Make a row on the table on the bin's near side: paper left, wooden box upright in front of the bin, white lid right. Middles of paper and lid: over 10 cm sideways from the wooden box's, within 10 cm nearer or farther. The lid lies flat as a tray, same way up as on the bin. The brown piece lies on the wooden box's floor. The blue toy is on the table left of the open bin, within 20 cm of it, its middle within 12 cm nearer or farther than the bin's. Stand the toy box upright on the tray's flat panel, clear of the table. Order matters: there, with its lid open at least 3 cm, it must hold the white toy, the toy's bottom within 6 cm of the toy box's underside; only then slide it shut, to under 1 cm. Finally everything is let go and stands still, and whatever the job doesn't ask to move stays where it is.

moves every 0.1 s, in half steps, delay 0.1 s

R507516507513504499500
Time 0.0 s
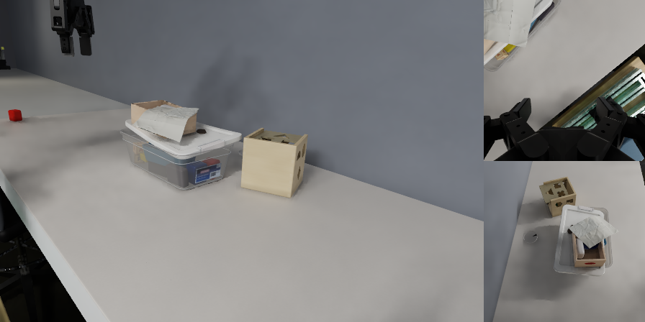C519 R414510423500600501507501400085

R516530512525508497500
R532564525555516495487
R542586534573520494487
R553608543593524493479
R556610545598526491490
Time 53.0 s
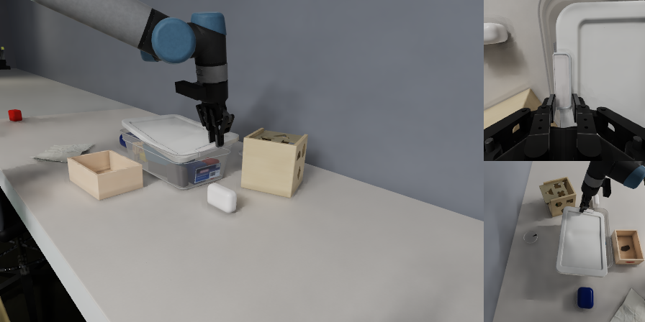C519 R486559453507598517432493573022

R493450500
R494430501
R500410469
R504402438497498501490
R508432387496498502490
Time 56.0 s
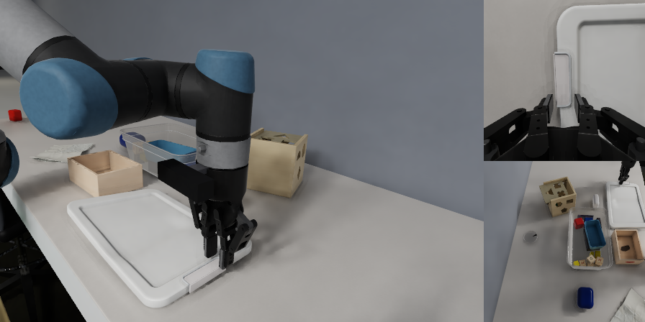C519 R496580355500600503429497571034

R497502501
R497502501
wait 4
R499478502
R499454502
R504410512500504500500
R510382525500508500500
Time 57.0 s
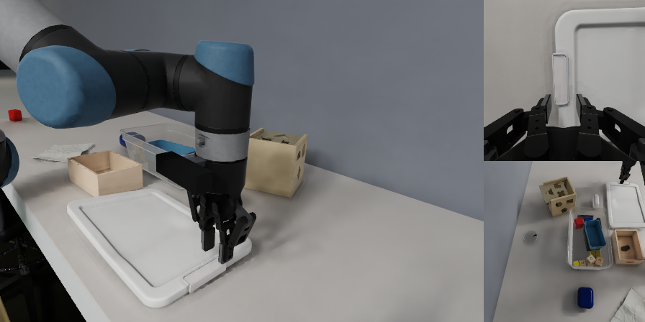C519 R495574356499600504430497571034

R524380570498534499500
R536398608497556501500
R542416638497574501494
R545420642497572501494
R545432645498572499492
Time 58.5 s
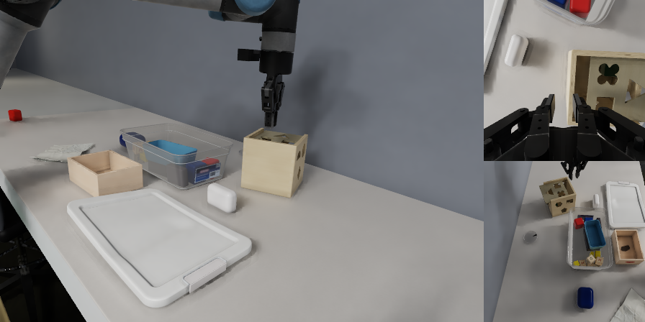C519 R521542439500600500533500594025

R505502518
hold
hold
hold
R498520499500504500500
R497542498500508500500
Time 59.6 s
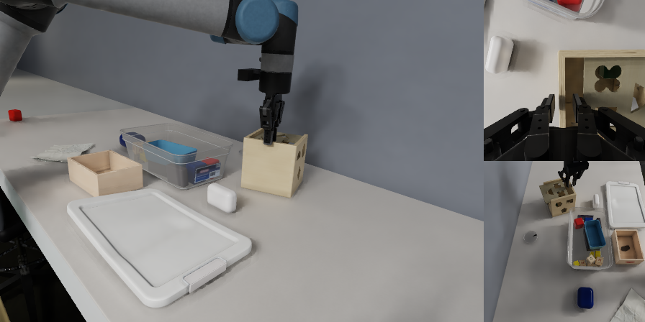C519 R521554440500600500537500593025

R501516498
R501504498500502500475
R500504500500502500475
R500502500500502500478
R498502499500500500491
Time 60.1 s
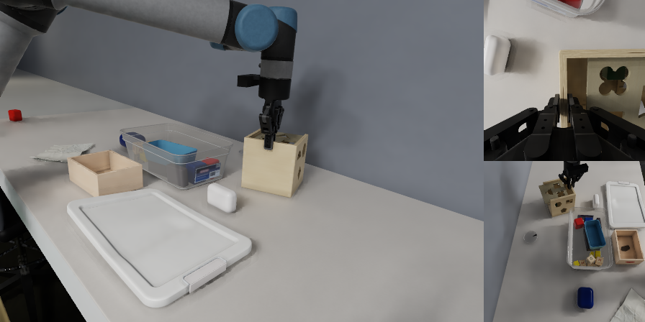C519 R521556440500600500538500593010

R498502499500500500490
R498502499500500500490
R500502500
R500478500
R500456500
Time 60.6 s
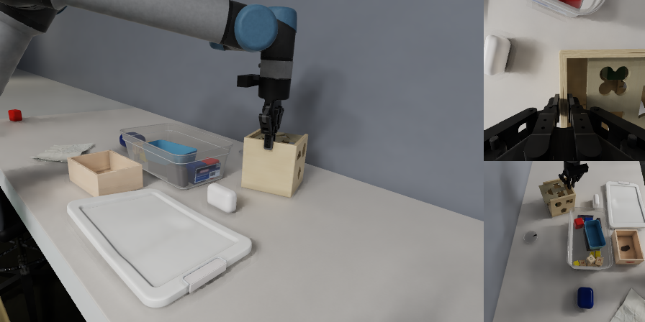C519 R521556440500600500537500593010

R501420491500494500490
R504396483501488498490
R515398465504454498490
R528418452506426499490
R509454415506410499490
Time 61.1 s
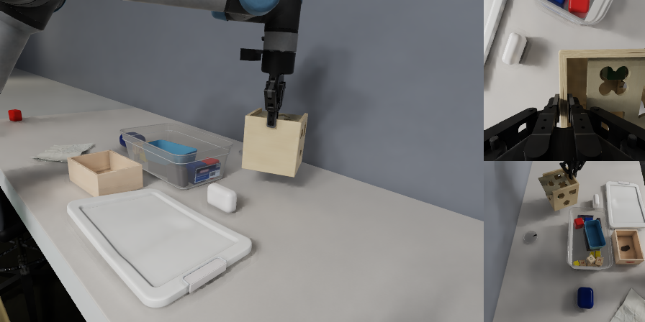C519 R522539435499600501514499599010

R483476389506416499490
R444492365504430498490
R433490360504442498490
R418490357504454498490
R417490359504460498490
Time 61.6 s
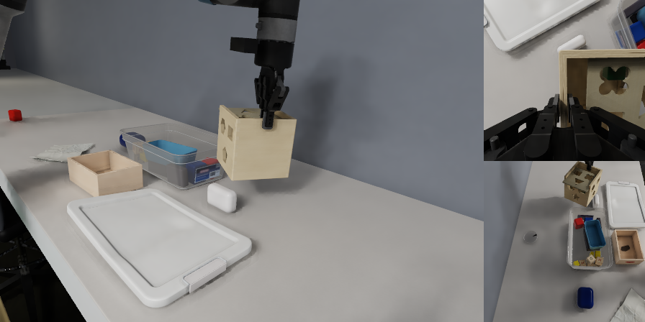C519 R512537408497600503461496592010

R414490360504464498490
R414492360502466497490
R413494361501466498490
R413496361501466498490
R421512374501468498490
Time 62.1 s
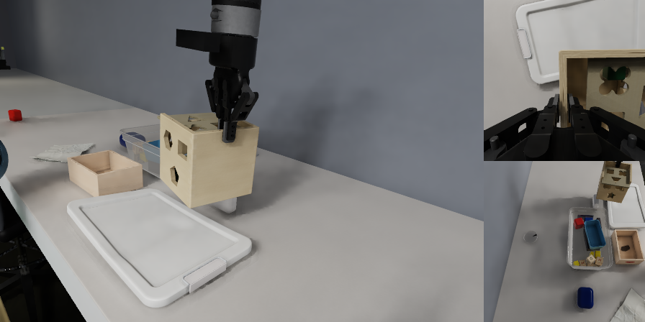C519 R492537377496600504437494578010

R428532386501472498490
R458548433501484498490
R482550469
R501532498
R500512500
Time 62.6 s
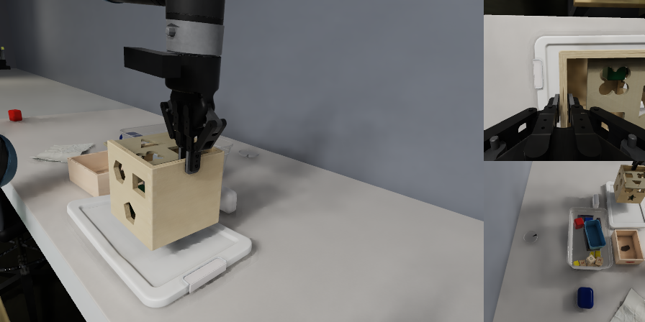C519 R483546362496600505428494569010

hold
hold
R501512498
R503524499
R504530498
R503526499
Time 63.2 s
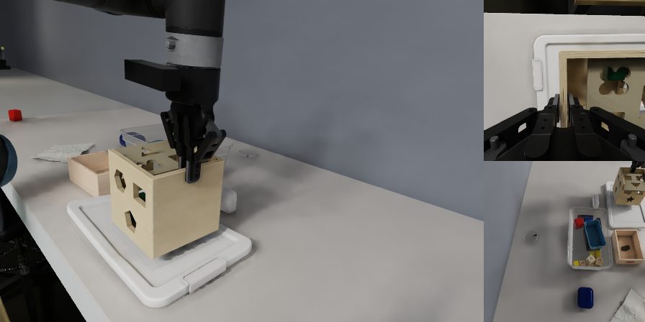C519 R483549362496600505428494569010

R501522498
R500518500
R500510500
R500504500
hold
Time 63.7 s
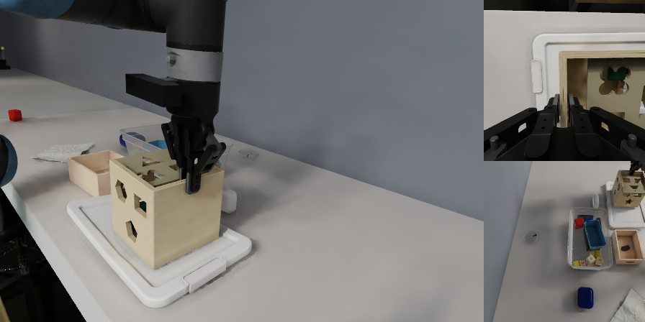C519 R483553362496600505428494569010

hold
hold
R500500500494500494514
R500500500489500488506
R499500502483500482524
R498500503483500482514
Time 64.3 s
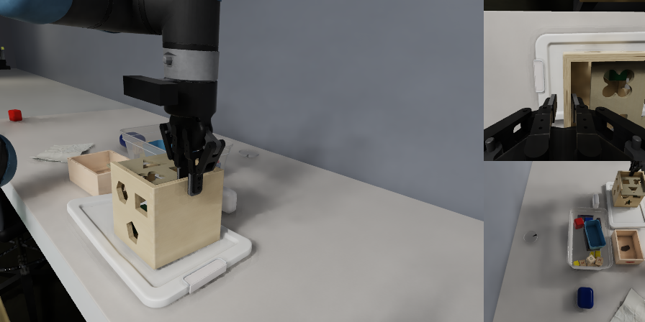C519 R483553362502600499428502570018

R498498503481500481534
R498498503481500481525
R498498503481500481533
R497498505483500482520
R494498506482500484533
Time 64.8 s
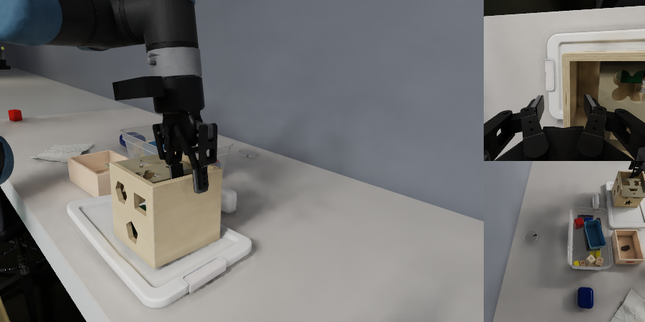C519 R483553362517598485430522568065

R493498507484500485520
R480498520489500491515
R469498530496500495500
R461498539
R462498537
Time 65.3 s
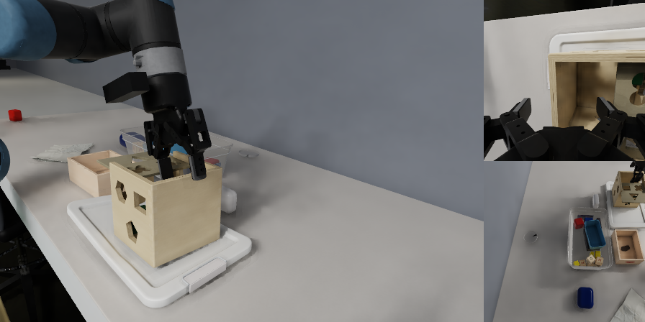C519 R479553367523595478432532566085

R463498536
R465498532
R477500521
R489500510
hold
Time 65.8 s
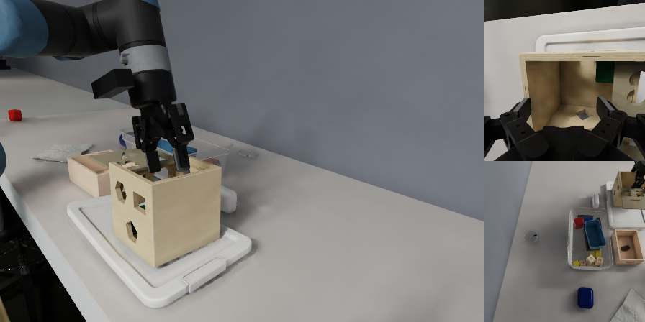C519 R473552372524595478432532566085

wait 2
R500478500
R502458497
R512430508501486503500
R520420517500474504500
R535440553500442512490
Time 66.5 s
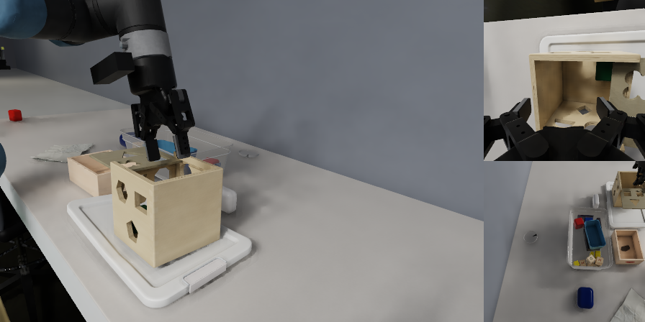C519 R474543374523595480427530561085

R543472577498418518490
R549496598499400523485
R547496597499400523493
R547498597500402522487
R547498594500400522493
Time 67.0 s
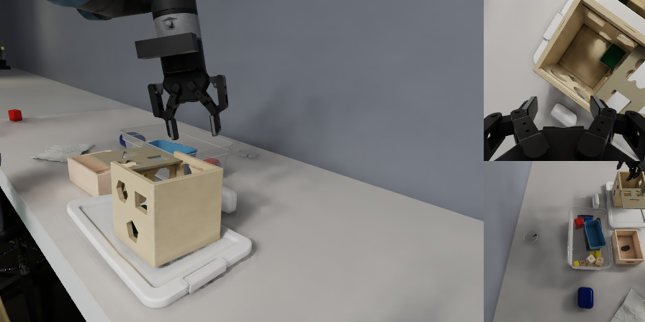C519 R483540393516599494401516499067

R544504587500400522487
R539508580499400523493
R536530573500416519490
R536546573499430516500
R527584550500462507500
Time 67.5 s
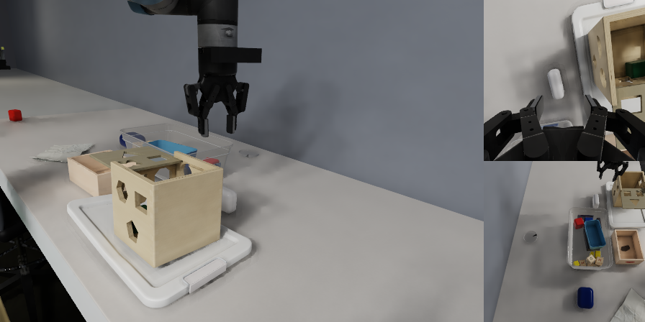C519 R492545410501600500424501435050

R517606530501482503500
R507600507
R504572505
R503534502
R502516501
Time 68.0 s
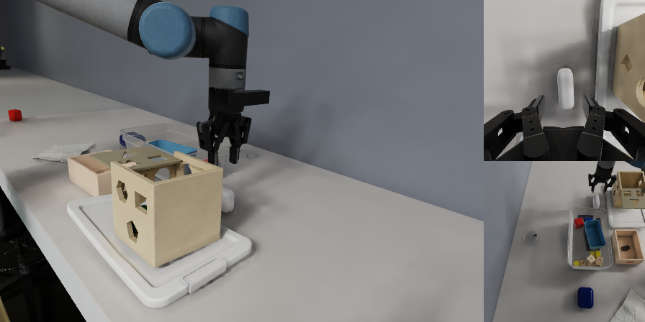C519 R494562414500600500430500429050

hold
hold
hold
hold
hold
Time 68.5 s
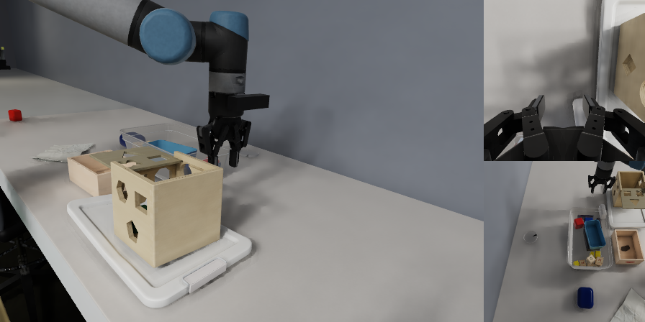C519 R494563414500600501430500429050

hold
hold
R481500507496496502500
R463500514495490504500
R431500523491484506500
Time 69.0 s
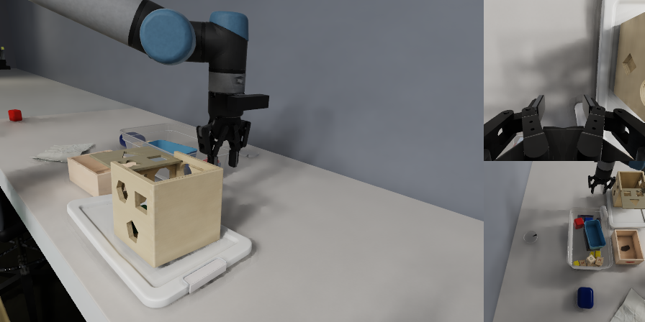C519 R491563415499600499431498427050

R415500526490480508500
R418500524490482508495
R434500517494484506495
R466500509496492502500
R482500503
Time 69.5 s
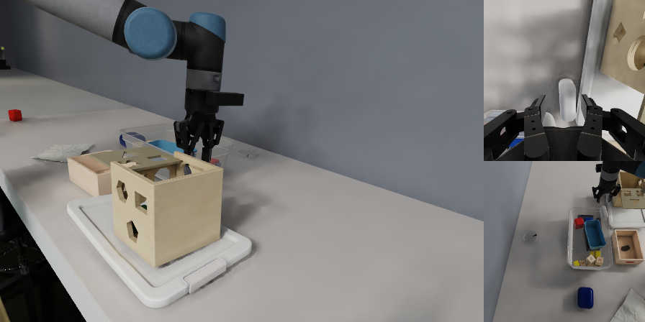C519 R477563420495600493441492419046

hold
hold
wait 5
R494520498
R490542496
R492564495
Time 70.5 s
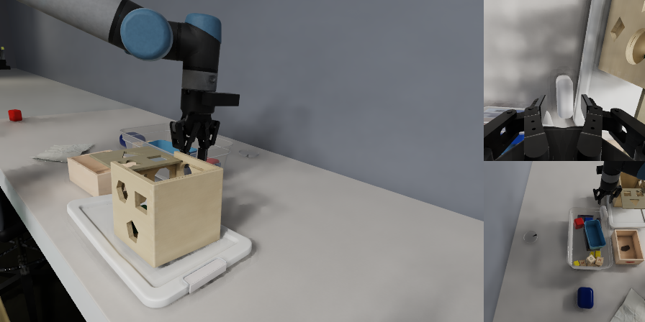C519 R475566420495600493441491420046

R494572494
R499562494
R499548494
R502524497500500500460
R499512497500502500460
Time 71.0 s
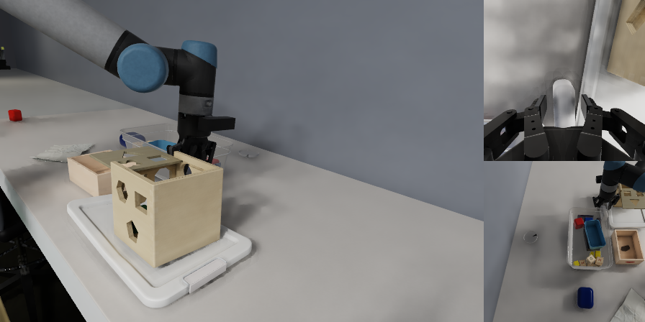C519 R474577419495600493441491419043

R501504498500502500460
R501504498500502500472
R501504498500500500472
R501504498502500501472
R501504498
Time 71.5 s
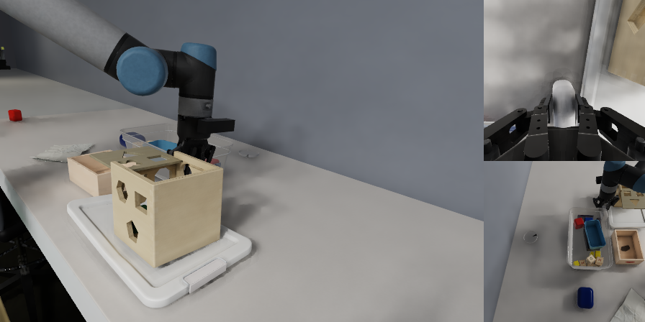C519 R474577419495600493441491420029

R501504498
hold
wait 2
R509482496
R519462496
R529430495
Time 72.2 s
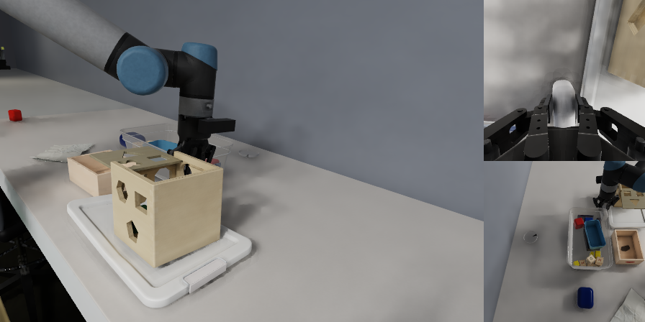C519 R476575418494600493441491420029

R531414496
R525378497
R518356497
R511336490
R511336483
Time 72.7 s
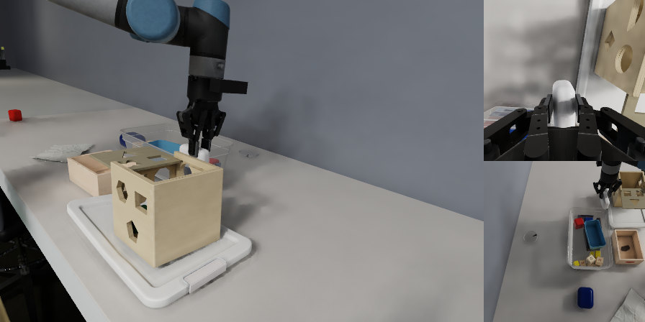C519 R480550418494600493441491420029

R501376432500504496490
R494418387502510494490
R485468346504514493490
R484486343505514492490
R482500349504512493490
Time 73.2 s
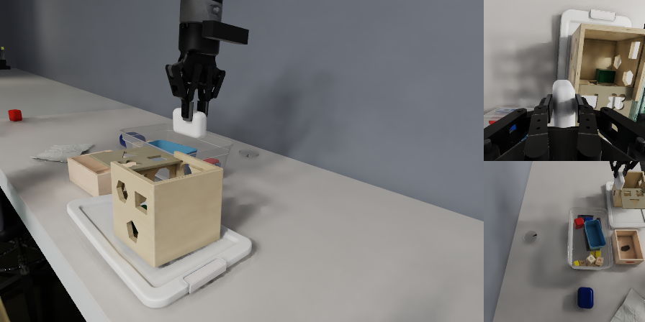C519 R478533394497600496436494424029

R483498359504512493490
R489498398503508495490
R491498428503506495490
R496498469
R498498485
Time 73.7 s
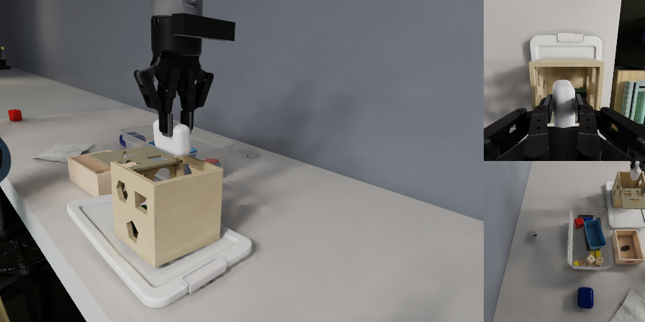C519 R476533372500600498431498428029

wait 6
R497508508498500503490
R495518516497500505490
R494532517497500505490
R496542514
R497572505
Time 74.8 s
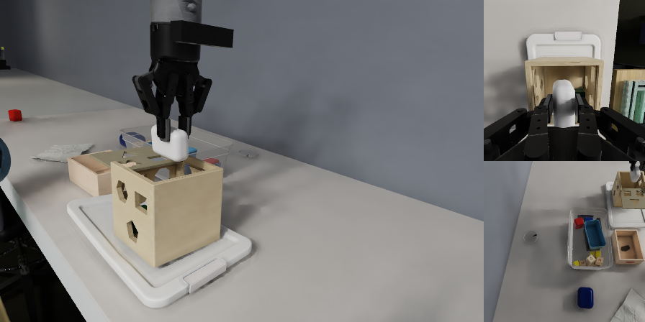C519 R475537374498600497431496428029

R497600501
R497612498
R497606498
R498580499
R499560497
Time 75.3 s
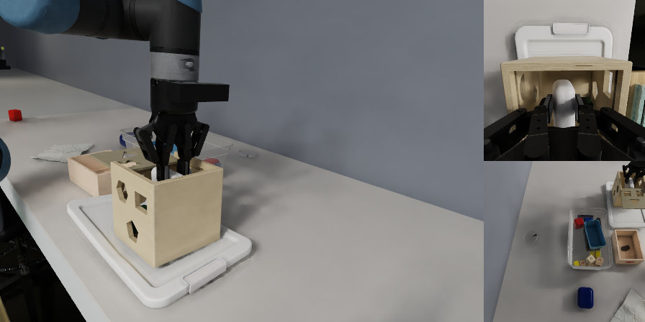C519 R474559374498600497431496428029

R499542497
R498540499
R498526499
R500514500
R500504500501502503514
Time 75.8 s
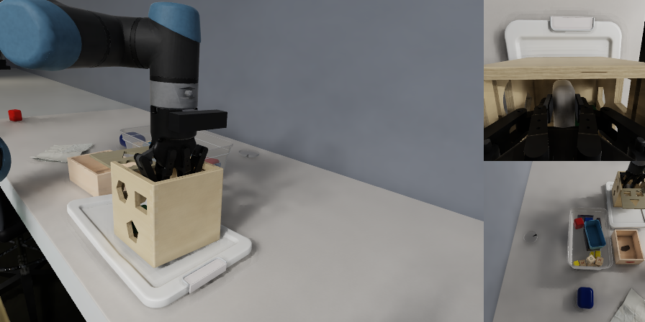C519 R474565374498600497431496428029

R500504500501502503509
R500502500499502502509
hold
hold
hold
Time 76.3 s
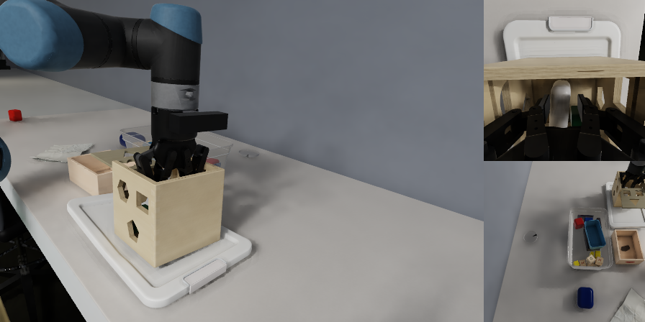C519 R474566373497600496430495429038

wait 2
R502478501
R502458501
R502412504
R504384505
R478382531
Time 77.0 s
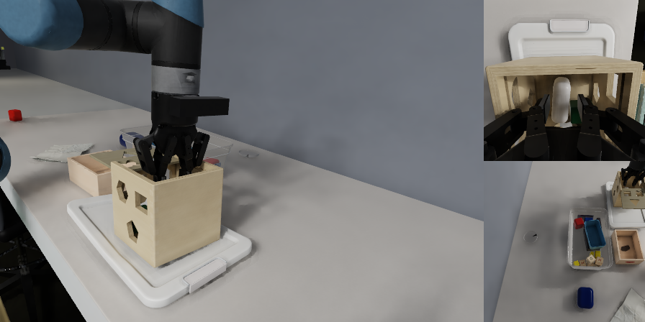C519 R474554374497600496430495429038

R448406555
R411452588
R396480600
R385502609
R382502610
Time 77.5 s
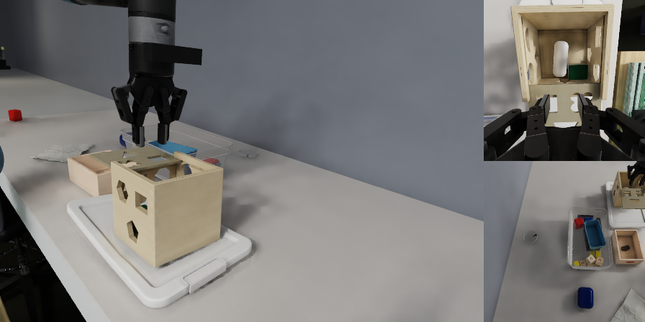C519 R456542392497600496430495429038

R387504606502498501500
R391506601
R424536568
R453566536
R482576510
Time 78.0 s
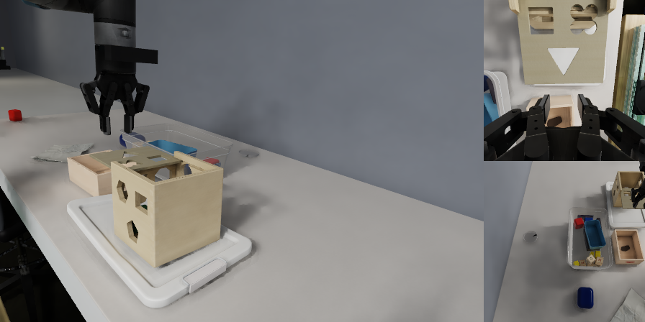C519 R437548410497600497431495428038

R491564504
R497534501
R497516501
hold
hold
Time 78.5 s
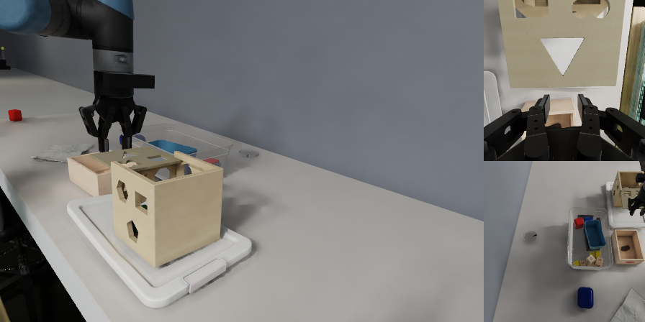C519 R436556410497600497431495428038

R512500489
R524500477
R541498462
R547496456
R552494452
R550494451
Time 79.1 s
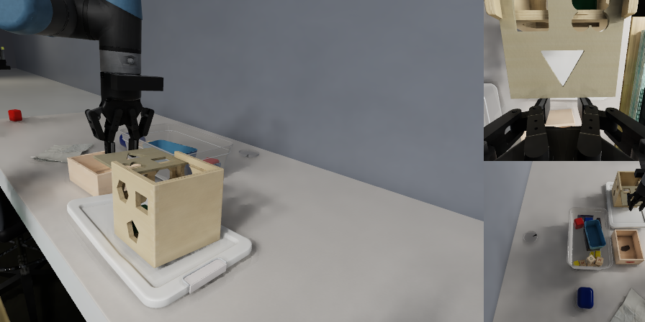C519 R443556403496600497431495428038

R553494451
R553494451
R553494451
R550494451
R539494461
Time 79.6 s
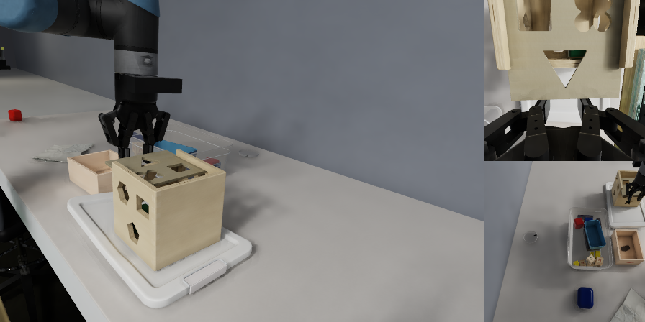C519 R454555393496600497431495428038

R530496472
R522496481
R521496482
R513496487
R507496493
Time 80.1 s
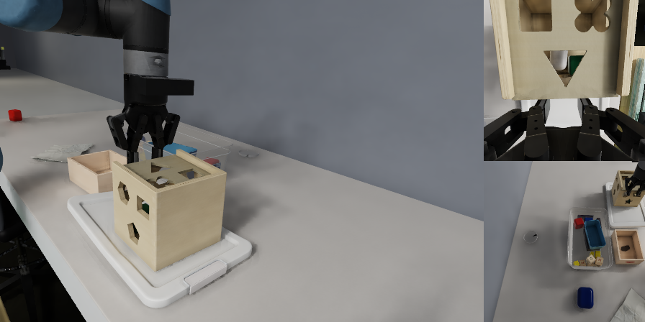C519 R458555388496600497431495428038

R505498496
R504498498
R504498498
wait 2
R488494511
R475492524
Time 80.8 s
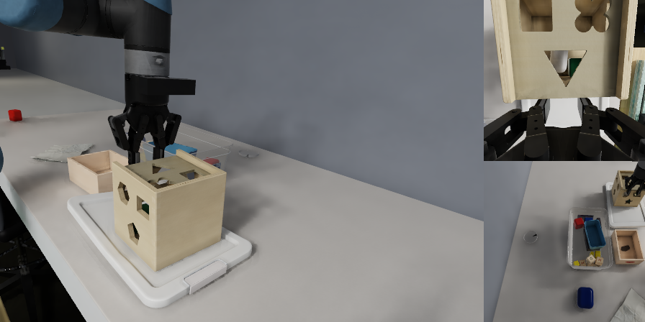C519 R459555388497600497431495428038

R471460527499500497517
R477432521500500500517
R485394512500500500536
R488382511500500500524
R492400509500500500528
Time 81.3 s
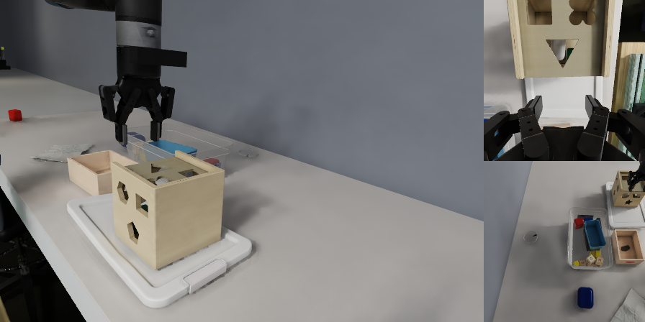C519 R454538392497600497430496428069

R493428507500500500516
R495468504500500500507
R497486505
R497500505
R498500503
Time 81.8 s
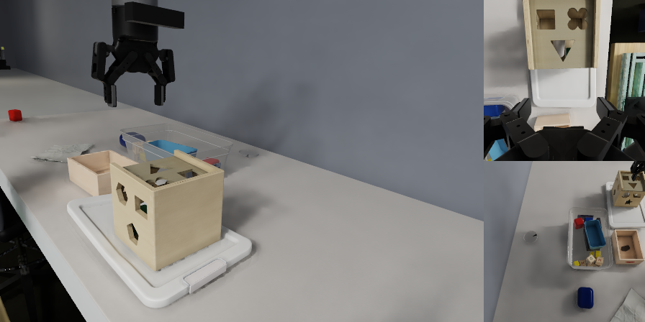C519 R454529393498600496430496429085

R496502502
R496502502
hold
hold
hold
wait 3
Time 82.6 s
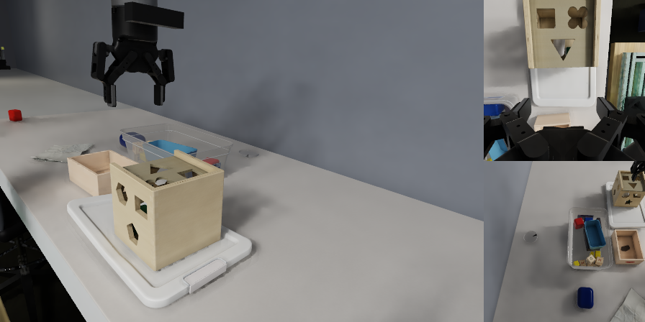C519 R453529393498600496430496428085

hold
hold
hold
hold
hold
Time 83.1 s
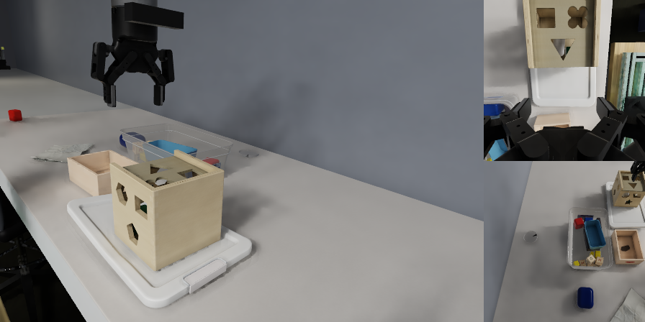C519 R453529393498600497430496428085

hold
hold
hold
hold
hold
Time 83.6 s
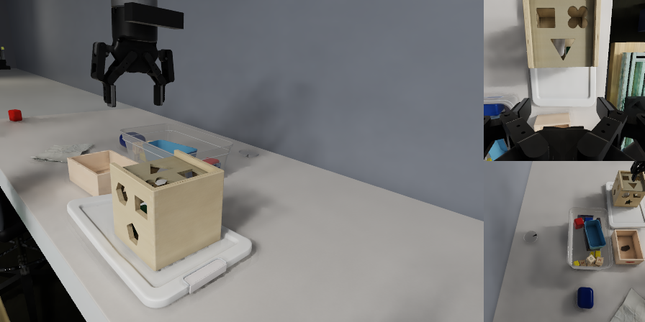C519 R453529393498600497430496428085

done
